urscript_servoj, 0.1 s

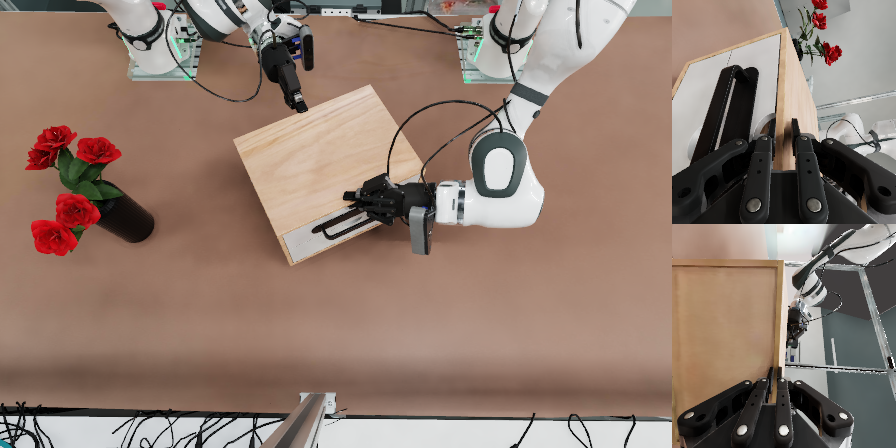R joints 53 10 21 -149 -131 102 68, 344 -44 241, 90 45 -1, -1 5 100, 10. L joints -2 33 -20 -101 -78 116 57, 573 68 257, -13 -96 -26, -35 -20 91, 18. Camera 894 47 1022, -33 -1 -94, -1 100 -1
servoj([0.9195, 0.1777, 0.3616, -2.5996, -2.2845, 1.7789, 1.1901]) # right
rq_move(226) # right
servoj([-0.0388, 0.5726, -0.3548, -1.7583, -1.3557, 2.0225, 0.9918]) # left
rq_move(202) # left

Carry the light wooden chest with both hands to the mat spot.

servoj([0.8720, 0.1609, 0.3134, -2.5731, -2.3675, 1.7974, 1.2336]) # right
rq_move(255) # right
servoj([-0.0603, 0.6436, -0.3683, -1.7117, -1.3477, 1.9952, 0.9806]) # left
rq_move(254) # left
